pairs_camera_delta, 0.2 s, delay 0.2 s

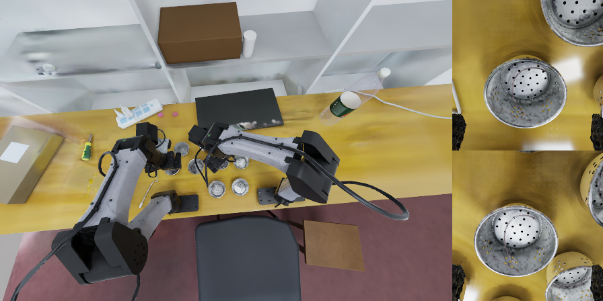R -16 37 645, 5 28 96, 71 -68 16, 94. L -248 66 639, 2 31 95, 99 -12 2, 94. Camera 700, -2 -32 -95

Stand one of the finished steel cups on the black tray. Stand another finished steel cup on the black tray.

R: position x=-5 y=+8 z=+16 rotation rx=-2.8 ry=-1.2 rz=-0.1 | L: position x=-2 y=+5 z=+16 rotation rx=-0.7 ry=-0.3 rz=-0.6
